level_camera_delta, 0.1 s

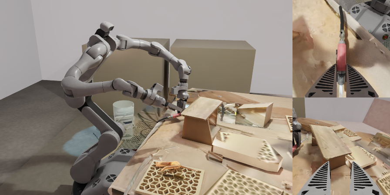R 188 614 1468, 83 49 27, 45 -30 -84, 65. L 265 802 1839, -7 96 -26, -48 19 86, 26. Base. Camera 867, 0 34 94, 100 0 0

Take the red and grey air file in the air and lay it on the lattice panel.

R483469579495482493501 L500500500500500500484 B500500500
